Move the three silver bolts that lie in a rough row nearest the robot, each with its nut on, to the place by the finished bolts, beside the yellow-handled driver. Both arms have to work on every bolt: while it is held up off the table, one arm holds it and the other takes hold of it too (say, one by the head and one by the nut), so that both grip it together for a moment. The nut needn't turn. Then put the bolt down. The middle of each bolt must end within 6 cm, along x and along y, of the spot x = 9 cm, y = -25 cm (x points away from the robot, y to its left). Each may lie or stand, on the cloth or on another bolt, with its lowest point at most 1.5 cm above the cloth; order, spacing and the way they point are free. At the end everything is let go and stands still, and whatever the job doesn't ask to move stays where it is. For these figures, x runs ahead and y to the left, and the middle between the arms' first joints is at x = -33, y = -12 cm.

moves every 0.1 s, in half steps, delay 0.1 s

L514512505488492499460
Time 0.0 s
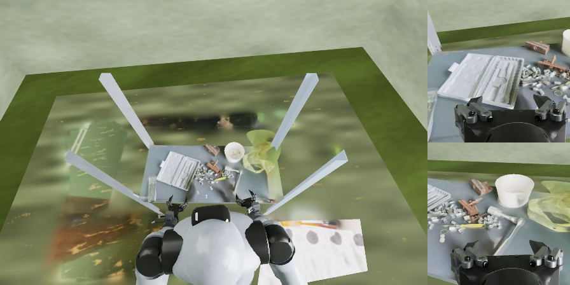C559 R545811342479559578597501526090e591734204 L442806333505555583600501493090e433734186

L525526511476486496460
L548526527479486494460e519560548
L551534531480486496469e516566560
L548530523484492496481
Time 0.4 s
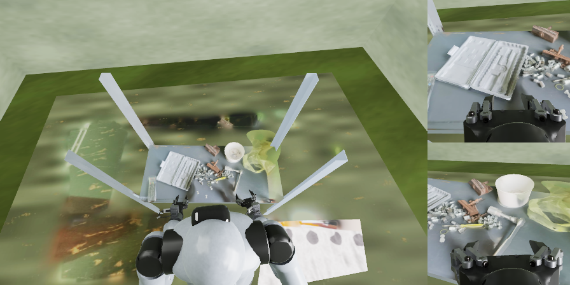C559 R545811342479559578597501526090e591734204 L447812335498568574600499503044e438742192

L546532521484490494491
L546544521480486496500e503556569
L542534520484490496500e455546572
L540536522484494498500
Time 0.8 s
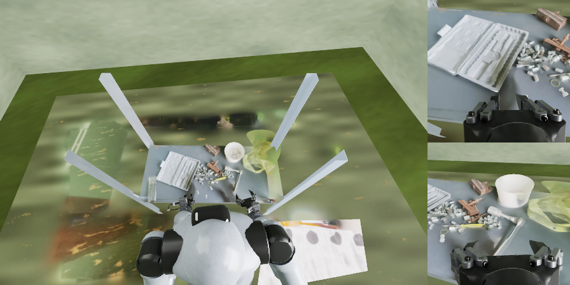C559 R545811342479559578597501526090e591734204 L455820338494577564599497513030e441753204

L542544520480490498500
L538536522484494498500e467538589
L530532519488496499500e487528569
L523532514488494499500
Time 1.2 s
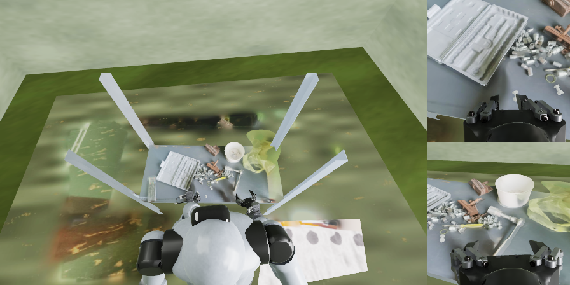C559 R545811342479559578597501526090e591734204 L462828342492584553598497520030e432760220

L521528512488494499500
L519522510490494499500e502514542
L513518509494496499500
L511514507496498500500
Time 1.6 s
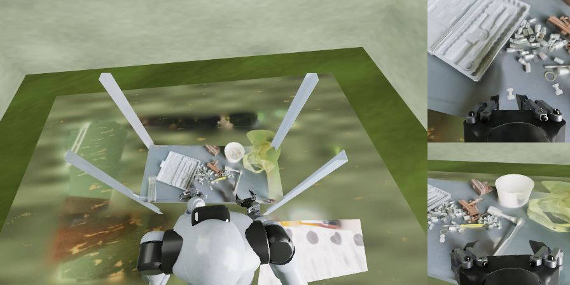C559 R545811342479559578597501526090e591734204 L466833344490588546597498525030e433764229

L506510503
L506508503492496497500e478504536
L506512501488492497500e481508548
L501510510488492501500
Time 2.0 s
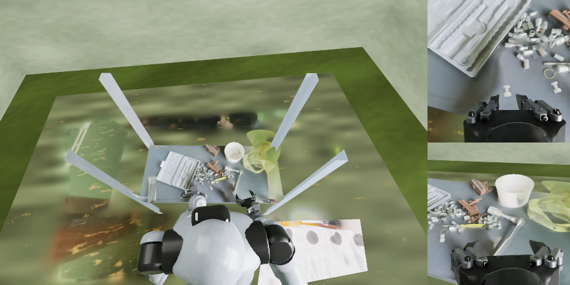C559 R545811342479559578597501526090e591734204 L467835343490591541596498528030e433765234

L506514505486492499500
L503508506492496499500e499504528
L497502506e482500518
L498500504
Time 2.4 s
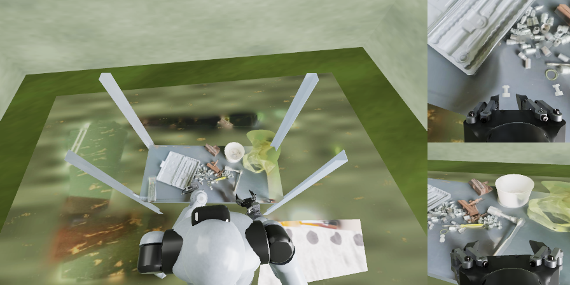C559 R545811342479559578597501526090e591734204 L468837344489593534595500532030e434767240

L502500500
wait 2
L500506500
L498512502
L498516502e462494522
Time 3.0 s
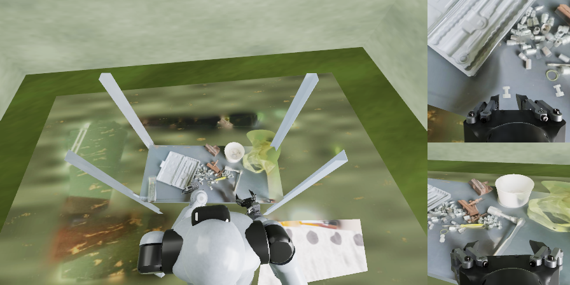C559 R545811342479559578597501526090e591734204 L468838344489593534595500531030e432766241

L498512502e451492529
L496512504
L500514502
L500512500e465492525
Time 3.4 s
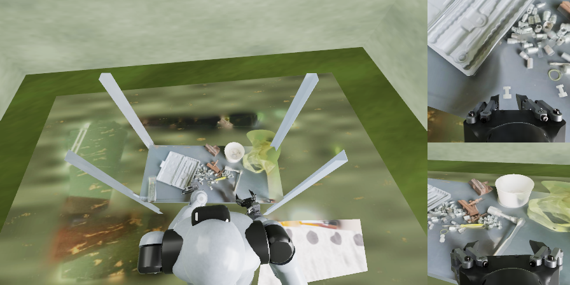C559 R545811342479559578597501526090e591734204 L468841345489593534595500531030e426765245

L498510502e457490532
L495510506
L500512502
L500512500
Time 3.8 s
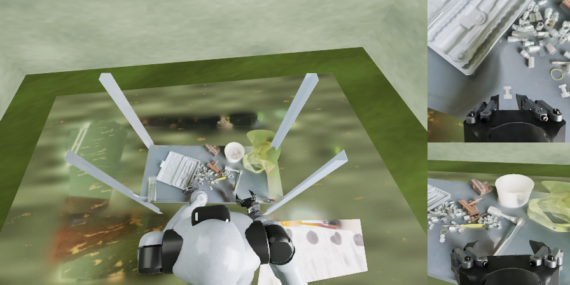C559 R545811342479559578597501526090e591734204 L468843345489593534595500531030e421764249

L500510502e476492520
L500500500
L500500500500500500500
hold
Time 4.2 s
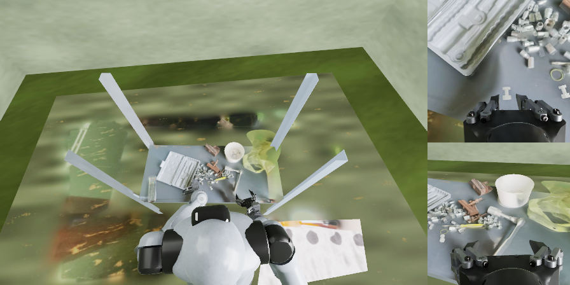C559 R545811342479559578597501526090e591734204 L468844345489593535595500532030e419763252

hold
L502500500500500500469
L502500500500500500469e498500500
L502500498500500500480
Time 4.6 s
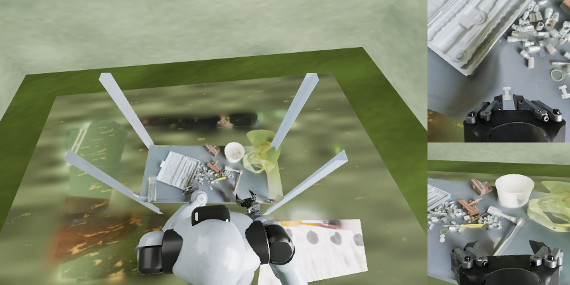C559 R545811342479559578597501526090e591734204 L468844345489593535595500532015e419763252

L500498500500500500490
L500498500500500500490
L500500500500500500490
R492504501500494500460 L500494500500516500490
R483506504500488500460 L500490500500532500490
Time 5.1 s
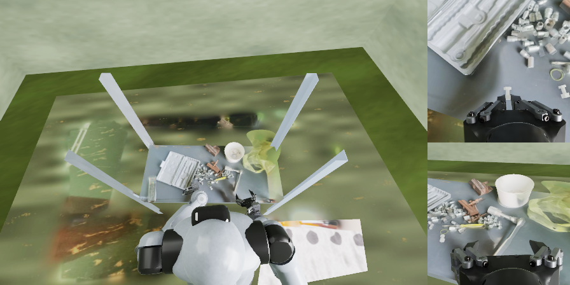C559 R544811342478559578596501526085e592734205 L468843345490593535595500530010e418763252

R473512507498480498460 L500482504500538500490
R467514507498474498466 L506478505500538500490e427460545
R465516509498472496478 L509478507502538500490e424454557
R465518509498472496489 L509478509504538502490
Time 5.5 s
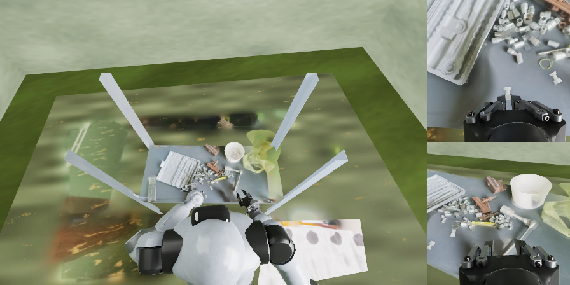C559 R539813343467560573591501540033e598736210 L469841345499593536600499505010e406757257

R463516508498472498500 L516480504500538500490
R467516509498472498500 L516482506500538500490e451456551
R465516509500472496500 L511482511502538500490e450450561
R465516509500474496500 L513484509502540502490
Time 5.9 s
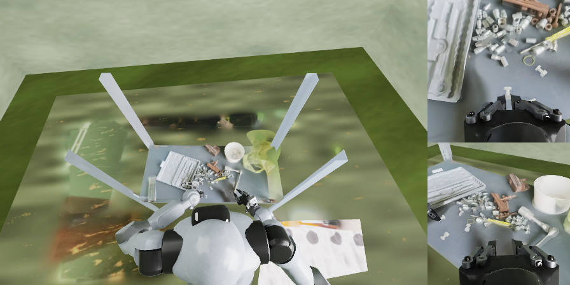C559 R531816344455561564581500558027e605738220 L472837346509593535597499477010e396749267

R465518509498474498500 L513486507502538502490
R467518509498472498500 L515486508502538500490
R467516511498472496500 L513488509502538502490e470430583
R465516509498474496500 L511490509502538502490e480430582
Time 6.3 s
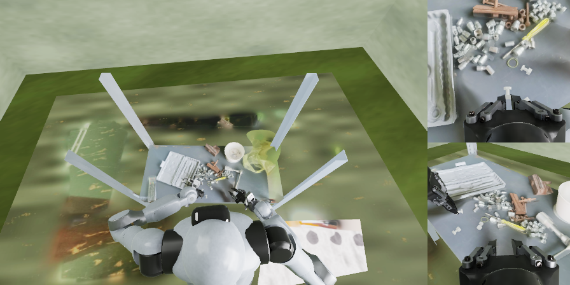C559 R523819346444563554569499573027e609742232 L476835347519593531588498452010e389738279

R465516509498474498500 L511490509502538502490
R467518509498472498500 L507492509500538504490
R469516511500472496500 L513494507500538502490e500444564
R467516511500474496500 L513492513502538502490
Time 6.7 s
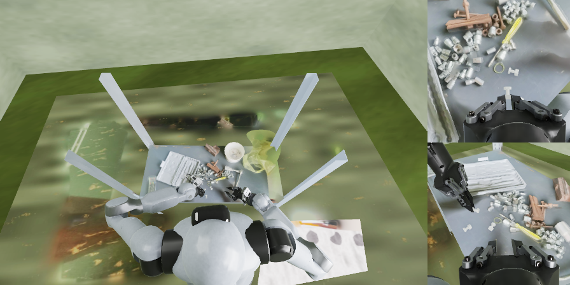C559 R516822347435564541553499585027e611745244 L480833348527593525571498430010e386726293

R465516509498472498500 L513494509502538502490
R465516509498472498500 L513492511502538502490
R469516513498474496500 L515494510500538502490e518442564
R465516509498474496500 L515492512502536500490e525436569
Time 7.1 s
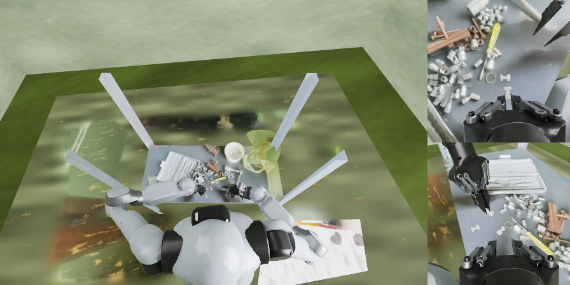C559 R509825348430566527535499594027e611749257 L483832349532593517549498413010e388718303

R463512510500474498500 L511492513502536502490
R467512509500476498500 L507496509502532502490
R479510508498484498500 L507496511502522502490
R481508504498488500500 L503498506500518502490e522464536
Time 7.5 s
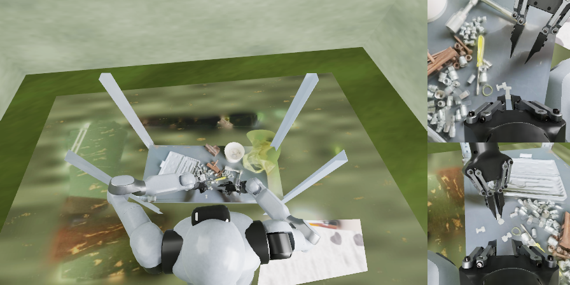C559 R502827350427567514518499598027e608752269 L487830350536593509527499404010e392708313

R484508502500488500500 L507496507500518500490e524462537
R484506502500488498500 L503496508502516502490
R486504503500488498500 L502498504502514502490
R486504503500490500500 L506496503500514500490
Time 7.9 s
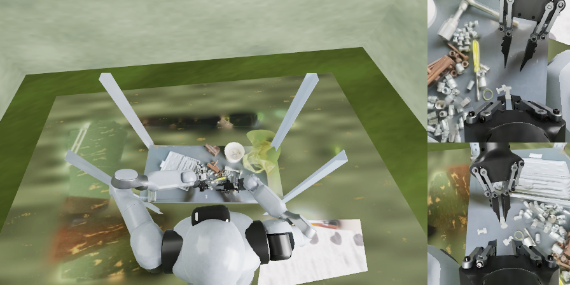C559 R499828350427568508510499600027e605753275 L488830351536593505515499401010e396702319

R486506503498492500500 L504496504500524500490e525468529
R486504501498492498500 L503494506502534500490e533462533
R490502501 L497496508502522502490
L493500505
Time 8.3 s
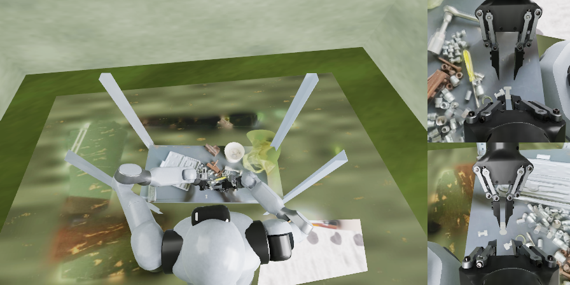C559 R496828351427568503504500600027e603753279 L489829351537593499498499400010e400698323

hold
hold
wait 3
R492500501
R486500503
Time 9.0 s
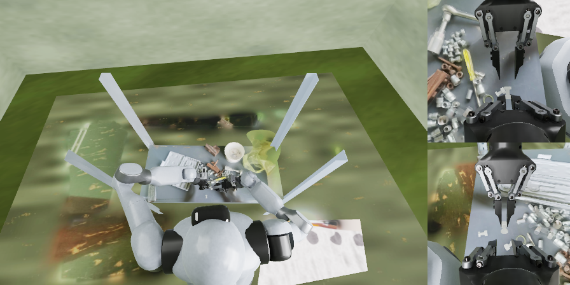C559 R496829351427569503504500600027e603754280 L489829351536593498497499400010e401697324

R484500502
R488500501
R488500501
R486500503
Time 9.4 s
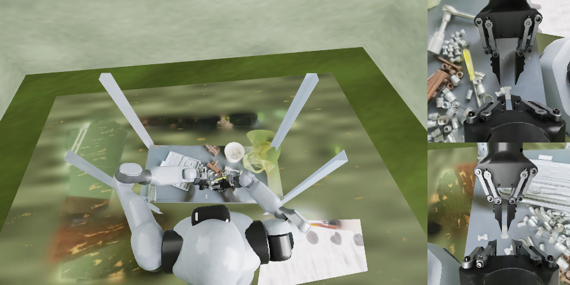C559 R493829351427569502504500600027e601755280 L489829351536593498497499400010e401697324

R488498503502500502472
R494500501502500500472
R498500502500500500483
R498500500500500500490
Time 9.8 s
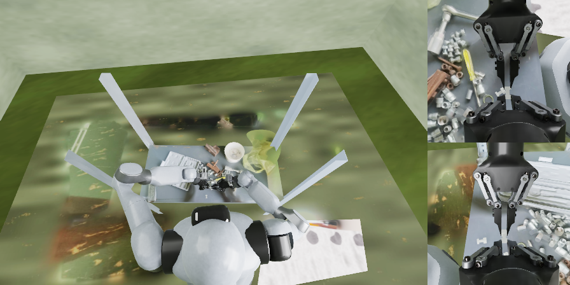C559 R491829351427568503504500600010e600755281 L489829351536593498497499400010e401697324

R500500500500500500490
R500500500500500500490
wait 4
L500500500500500500520
L500500500500500500520
R502500500 L498500500500500500516
R504500500 L496500500500500500505
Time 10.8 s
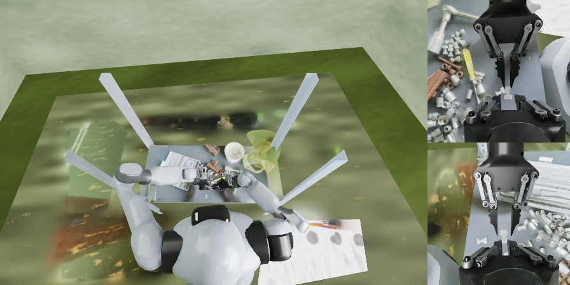C559 R491829351427568503503500600010e600755281 L489829351536593498497499400027e401697324

R520500504500508500490 L492500499502516500500
R537502508500516500490 L486500499502532502500
R556508520500524500490 L480502500504534504500
R563510530500530500490 L480504500504534504500
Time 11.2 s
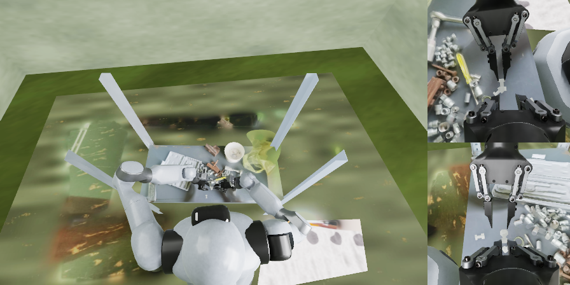C559 R496829352427568508511500599010e602755277 L488828350535593494482500402029e403695326

R546506523500520500490 L484506494500522502500
R540512522500520500490 L486506495502522502500
R549520537500528500490 L485508488502530504500
R540520524498520500490 L491504491502522502500
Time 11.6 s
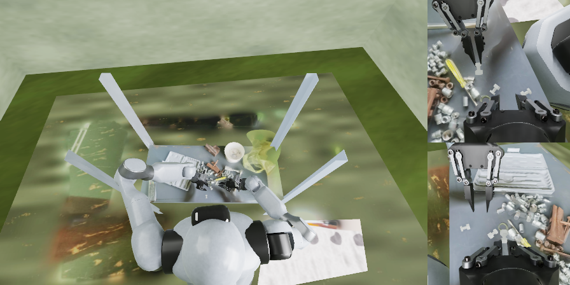C559 R505832358430568521528499596010e604754271 L485829349532594488462501407029e406692328

R532530521500520500490 L493504493502522502500
R529540527500526502490 L491508487502528502500
R525538513498520502490 L495506491502522502500
R513526507500514500490 L491508491502524504500
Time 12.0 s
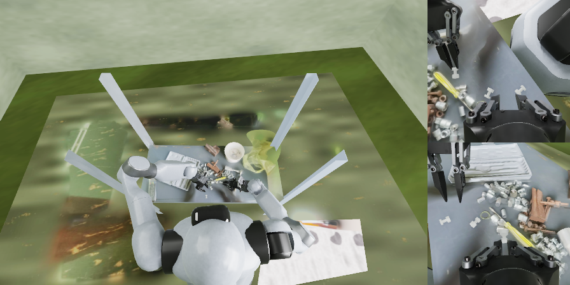C559 R512838363434568531542500591011e603755266 L485830346529594484446502416029e410691331

R507522507500512500490 L493510487502532504500
R502520500500508500517 L495512485502536502500e521508510
R504512502500504500517 L493514485502538502500e519512508
R502504502500500500514 L499516486502536502500
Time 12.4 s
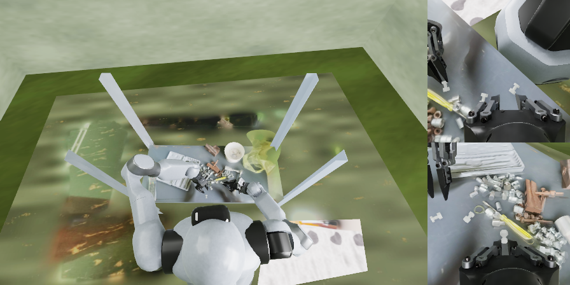C559 R513843364436569535548500588017e600757264 L483832344522595479428502431029e414690333

L503516486502536504500
R502498504 L497520488502536504500
L497518490502532502500e516520504
L495514493502522502500e500522498
